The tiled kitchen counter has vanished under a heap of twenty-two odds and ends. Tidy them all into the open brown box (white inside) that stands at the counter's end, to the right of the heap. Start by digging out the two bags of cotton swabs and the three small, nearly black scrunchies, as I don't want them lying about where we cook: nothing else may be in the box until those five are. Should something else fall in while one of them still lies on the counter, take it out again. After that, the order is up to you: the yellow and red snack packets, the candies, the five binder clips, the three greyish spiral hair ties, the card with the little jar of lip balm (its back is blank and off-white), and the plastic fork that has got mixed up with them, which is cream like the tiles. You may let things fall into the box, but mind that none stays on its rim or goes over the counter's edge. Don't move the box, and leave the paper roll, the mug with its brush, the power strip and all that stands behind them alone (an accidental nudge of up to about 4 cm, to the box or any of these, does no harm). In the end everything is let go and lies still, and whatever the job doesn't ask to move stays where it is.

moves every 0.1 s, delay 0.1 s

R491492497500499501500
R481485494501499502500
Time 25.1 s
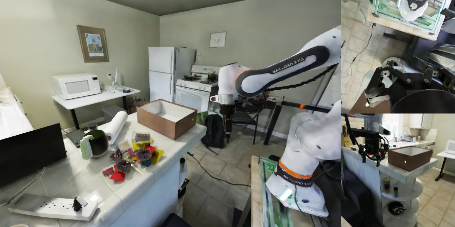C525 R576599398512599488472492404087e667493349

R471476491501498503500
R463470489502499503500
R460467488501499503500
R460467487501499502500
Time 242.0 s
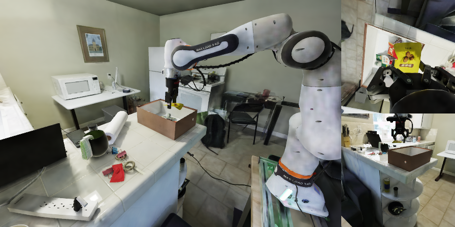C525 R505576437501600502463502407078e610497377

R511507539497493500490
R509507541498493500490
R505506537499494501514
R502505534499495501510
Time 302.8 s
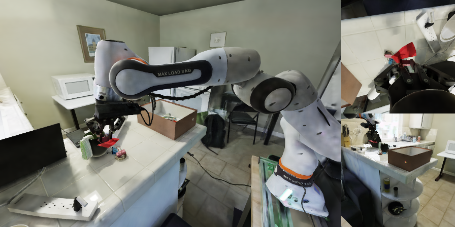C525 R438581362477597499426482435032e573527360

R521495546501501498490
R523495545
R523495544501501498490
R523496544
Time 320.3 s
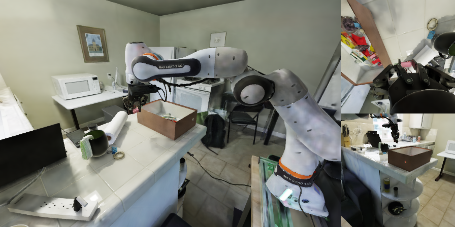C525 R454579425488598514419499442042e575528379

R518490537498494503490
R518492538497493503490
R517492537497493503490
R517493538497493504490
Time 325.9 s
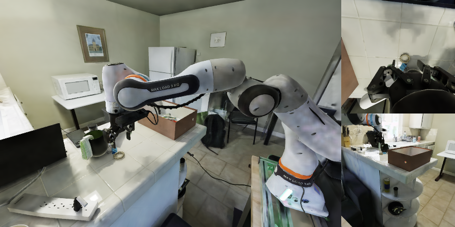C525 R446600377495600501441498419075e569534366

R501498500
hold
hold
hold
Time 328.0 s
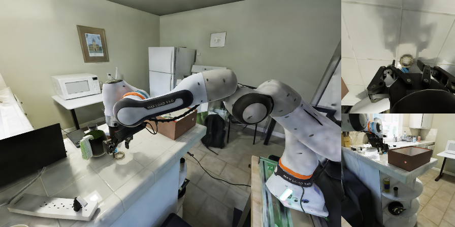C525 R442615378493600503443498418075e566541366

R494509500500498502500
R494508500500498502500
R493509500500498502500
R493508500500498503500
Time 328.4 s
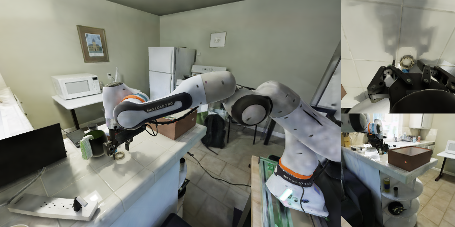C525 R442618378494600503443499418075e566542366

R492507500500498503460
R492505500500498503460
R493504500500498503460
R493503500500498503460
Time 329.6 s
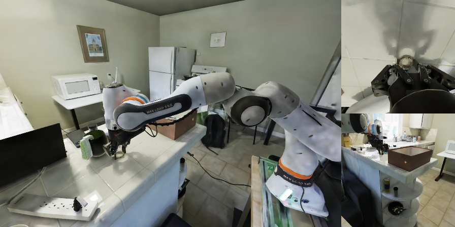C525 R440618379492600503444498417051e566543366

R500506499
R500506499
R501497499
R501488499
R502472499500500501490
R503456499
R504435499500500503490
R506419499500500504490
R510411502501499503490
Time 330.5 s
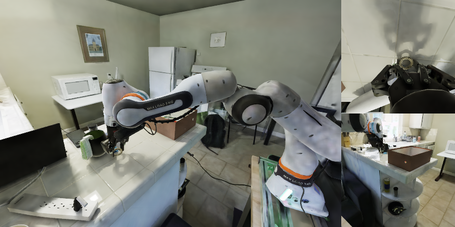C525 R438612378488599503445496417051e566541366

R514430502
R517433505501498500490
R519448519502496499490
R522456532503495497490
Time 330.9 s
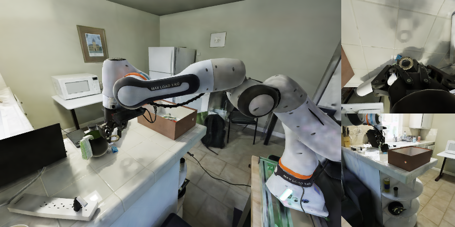C525 R438593379482598504447494415051e569534366

R525462541503495496490
R527468547503495495490
R528472548503494495490
R528476547503494494490
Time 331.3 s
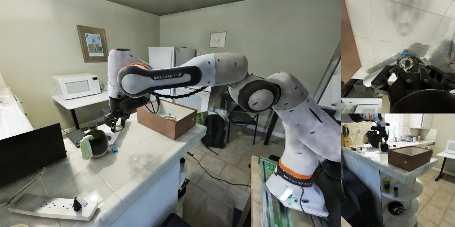C525 R440586390482598506452496412051e571531369

R529477546503493494490
R529477546503493495490
R528476545503493495490
R528476546503493496490
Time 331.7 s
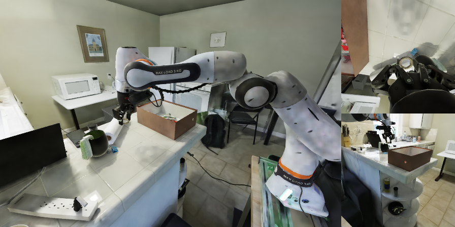C525 R444584404483598507459500409051e573530374

R529476546503493496490
R529476545503493496490
R529477545503493496490
R529478545503493497490
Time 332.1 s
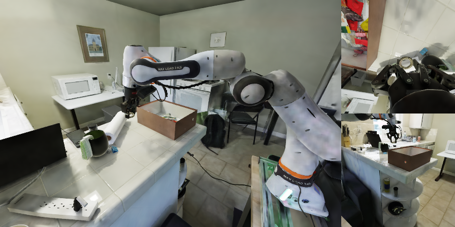C525 R448582418484598508466502406051e574529379

R529478544503493497490
R528480544503493498490
R528482544503493499490
R526483543503493499490
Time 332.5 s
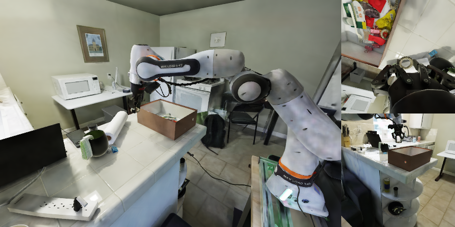C525 R453581433484598510474505404051e576529384

R525485543503493500490
R524486542503493500490
R523488542502493500490
R523489541502493501490
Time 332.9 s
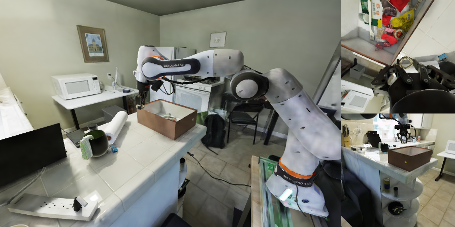C525 R457581447482598512481509402051e578528389

R522491541501494501490
R521493540501494501490
R518493535500495501525
R514493530500495502525
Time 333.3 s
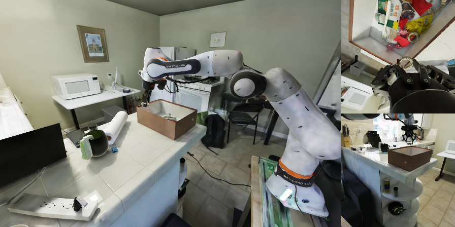C525 R463582461482597514487512402051e580528393

R509491518499497502525
R505488507499498501517
R499486489498498501508
R494485476498497501500
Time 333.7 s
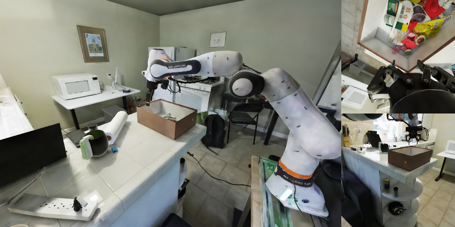C525 R465583468481597514490512401075e581529396

R490486463499495500500
R489486456499494500500
R490486452500493499500
R493487451500493499488
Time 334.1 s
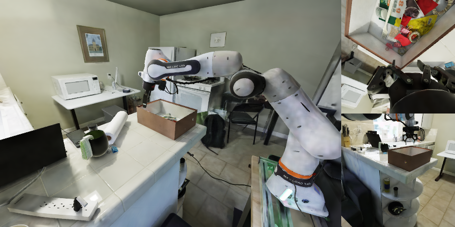C525 R460584458479597511495511401075e580529394

R496487452500493498488
R498487453500493498491
R499489454501492498500
R499491455501491498500
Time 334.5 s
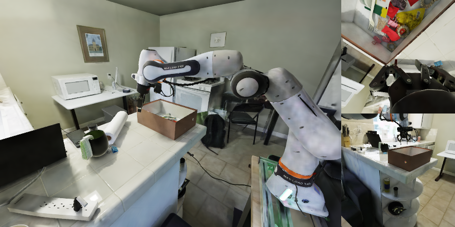C525 R455585445479597509502509400063e579528389

R499492456502491498500
R499494456502491497500
R499495457502491497500
R498496457502491498500
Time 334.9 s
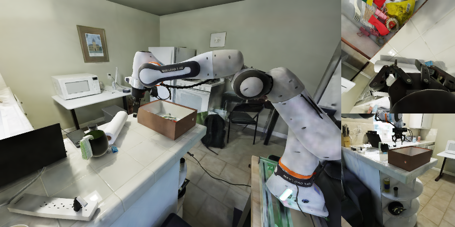C525 R450587429479598506513509401063e578527385

R497498459502491498500
R496500460502491498500
R496501461502491498500
R494502461502492499500
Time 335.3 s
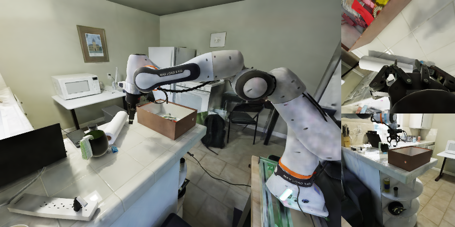C525 R446591415480598504523509403063e576527381

R492504462502492499500
R491505462502492499500
R490504463502492499500
R493499476502495499500
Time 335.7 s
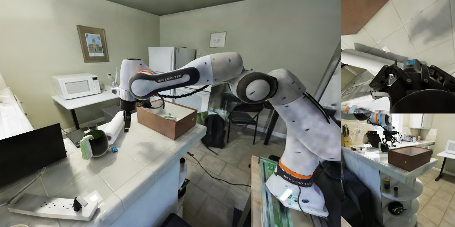C525 R443596402482598502531508405063e574528377

R492496480502496500500
R492493484502496500500
R491492485502497500500
R492492487502497500500
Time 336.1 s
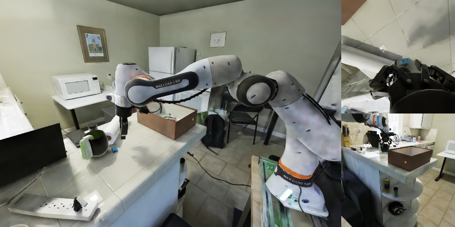C525 R441599393482598502536508407063e572531374

R494490493
R496490495
R497489496
R497488496502499500500
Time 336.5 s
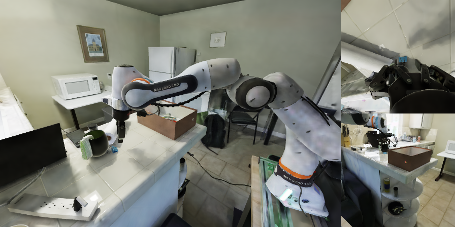C525 R439601389482598501538508408063e571533373

R497488495
R497488494
R497489494502499500500
R498488496
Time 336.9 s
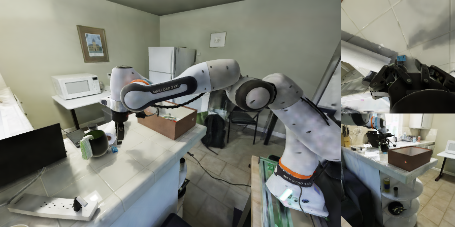C525 R438602387482598501540509409063e570534372

R498488499
R499486502
R499486504
R499485504
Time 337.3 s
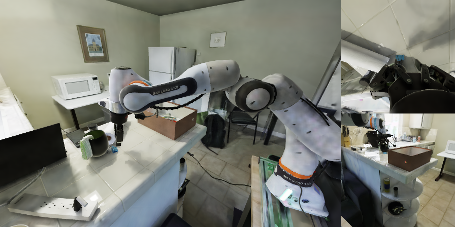C525 R438603385482598501541509409063e570534371

R499485504
R500487503
R503492502
R503497501
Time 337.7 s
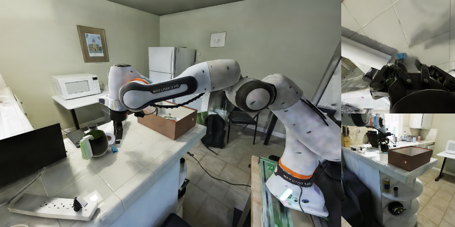C525 R437599386481598503541511409063e570534371

R503500500
R502501500
hold
hold
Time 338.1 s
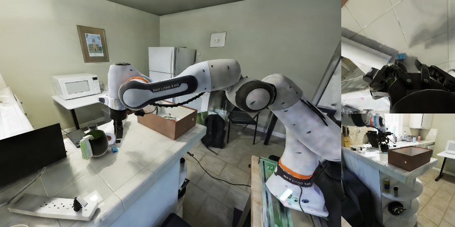C525 R437599386482598503540510409063e570534371

hold
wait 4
R498508502496504501500
R496515504492508503500
R493525506491509504500
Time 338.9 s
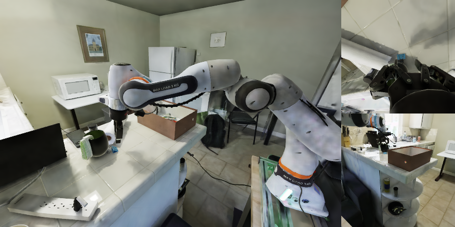C525 R438599387482598502538509408063e570535372

R490533506491509505500
R492527503493506504500
R492526499495503503500
R491522496497501503500
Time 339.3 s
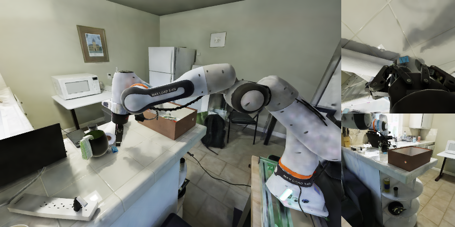C525 R436606390480598498531504405063e569537374

R490519496497501503500
R490518496498501503500
R489515497498501503500
R489512497498500504500
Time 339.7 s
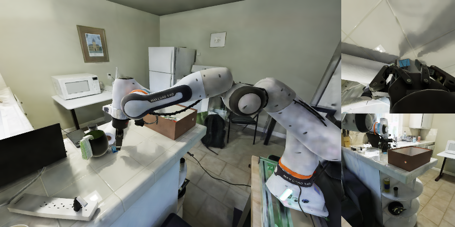C525 R436613389481598497530503405063e568540375

R488510497498500504500
R490506497499500504500
R490506497499500503500
R490507497499500503500
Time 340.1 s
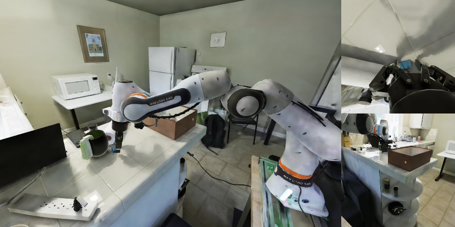C525 R435617389480598496530502405063e567543375

R490506497499500503500
R491506496499500503460
R492504496499500503460
R493502496499500503460
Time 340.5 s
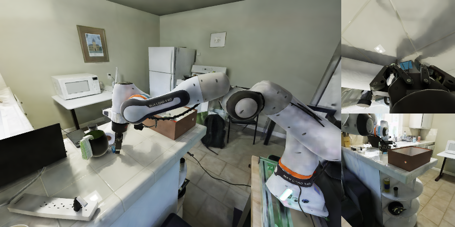C525 R434618390480598496530502405055e567544375

R493502497499500503460
R494503497499500503460
R494503497499500503460
R494503497499500503460
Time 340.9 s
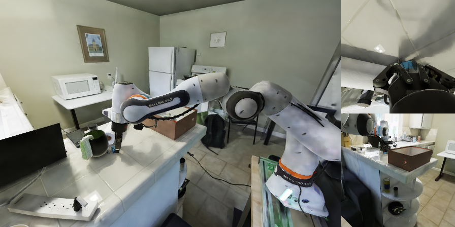C525 R434618389480598496530502404042e566544375

R495503497
R497503498
R499503499
R501503500
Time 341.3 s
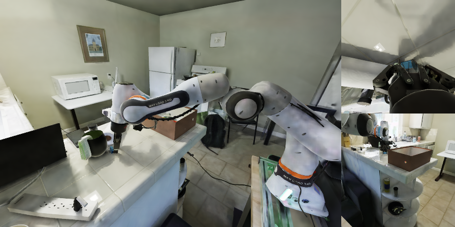C525 R432618389477597495529502404042e566545375

R501503500
R507496499
R512489499
R516473499
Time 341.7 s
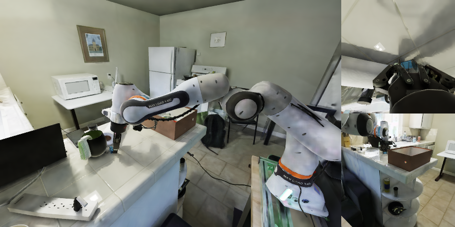C525 R431618389476597495529502404042e566544375

R520457499
R520437501
R521424502
R522418505501499497490
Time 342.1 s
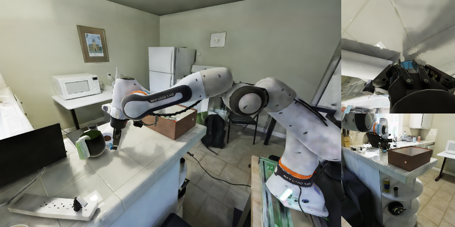C525 R432612388475597495529503404042e568540375

R522419508501499496490
R523434520502500496490
R523450531502500496490
R524468541502500496490
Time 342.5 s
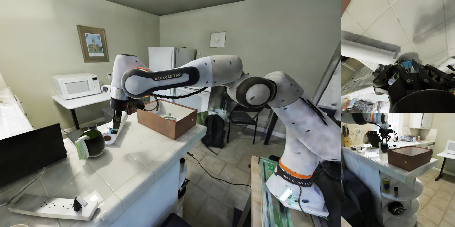C525 R435588390474597497529505404042e572532375

R525479547502500496490
R526484548502499496490
R528484547502499496490
R530484544502499495490
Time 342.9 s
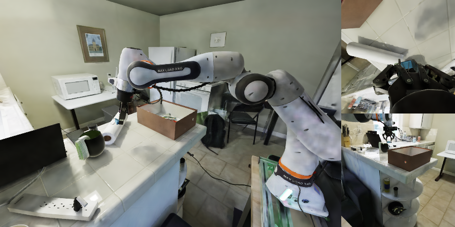C525 R439584404475597500528507404042e574530378

R532483543502499495490
R532483542503499495490
R533483542503499496490
R533483542503500496490
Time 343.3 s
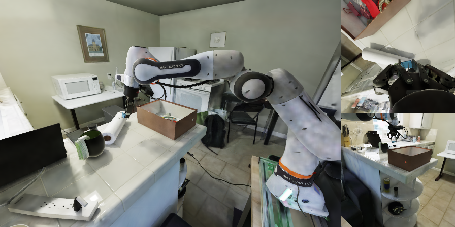C525 R444581418475597503528510405042e576528382

R534483542503500496490
R533484542503500496490
R532486542503499496490
R532488542503499496490
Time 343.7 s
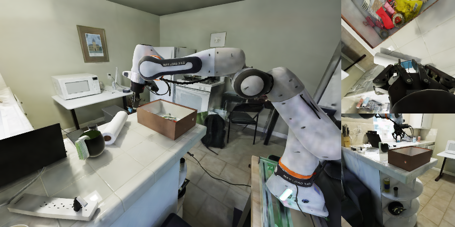C525 R449579432476597506527513405042e578527386

R532490542502499496490
R531492542502499496490
R531493542502500496490
R530495542502500496490
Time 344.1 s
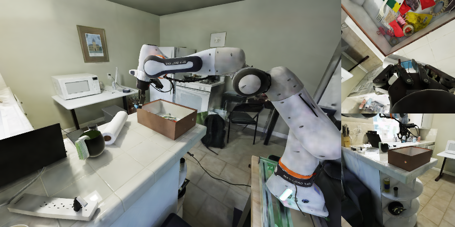C525 R455579446477597509527515405042e580526390

R529497542502500496490
R527499542502499497490
R526501542502499497490
R522503538502499497540
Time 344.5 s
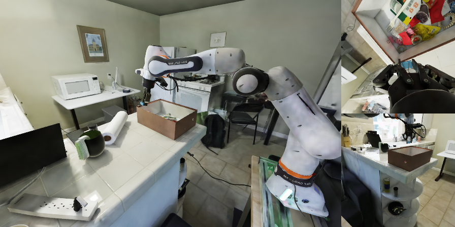C525 R462579459478597512527517405042e582526394

R519503534502499498540
R512498522501499499540
R506493513501499499538
R503484505501499500529
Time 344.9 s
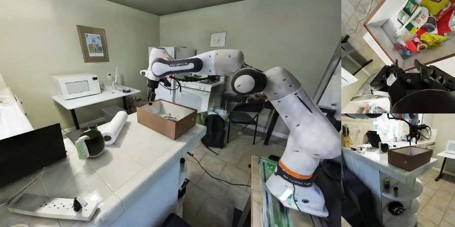C525 R467582468480597513527518405063e583527397

R501476502502499501520
R501467502502499503511
R502459501503499503500
R504458500503499503500
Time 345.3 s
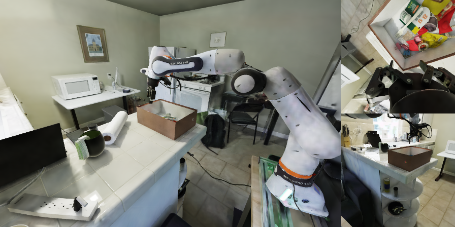C525 R466578469478596514527520406088e584527397

R505460499502499503500
R506471499
R506481499
R506488499
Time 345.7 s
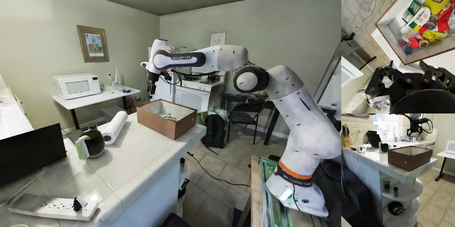C525 R465570470474595516526523406088e585525397

R506491499
R506491499
R506491499
R506491499
R506493499
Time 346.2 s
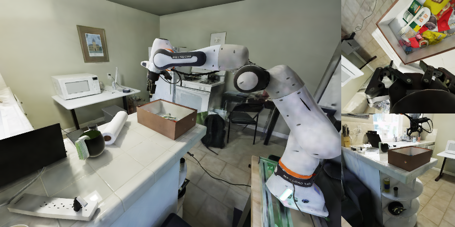C525 R465568470474595517526524407088e585524396

R506496498
R505499498
R504501498
R503502499
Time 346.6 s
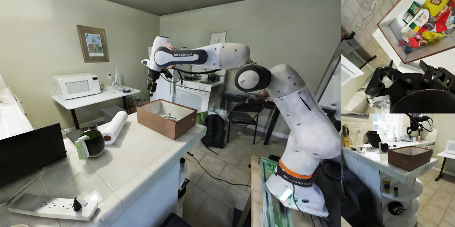C525 R466566469474595516527523406088e586523397

R502502500
R501502500
hold
hold
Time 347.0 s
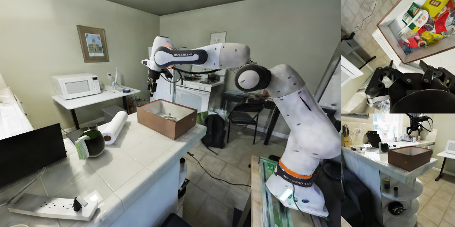C525 R467567469474595516527523407088e586523396

hold
hold
hold
hold
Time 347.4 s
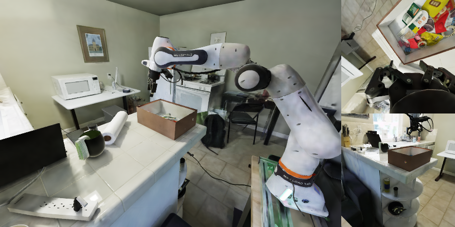C525 R467567469475595516527523407088e586523396

hold
hold
hold
hold
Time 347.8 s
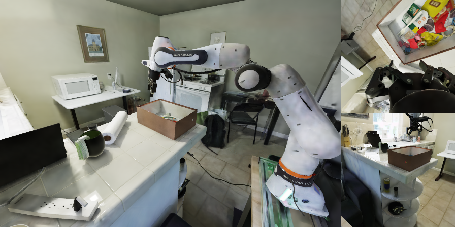C525 R467567469475595516527523407088e586523396

hold
hold
hold
hold
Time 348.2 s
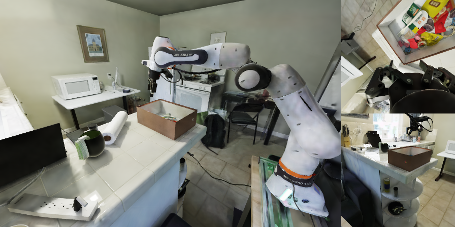C525 R467567469475595516527523407088e586523396

hold
hold
hold
hold
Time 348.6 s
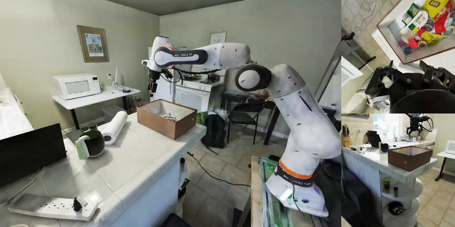C525 R467567469475595516527523407088e586523396

done
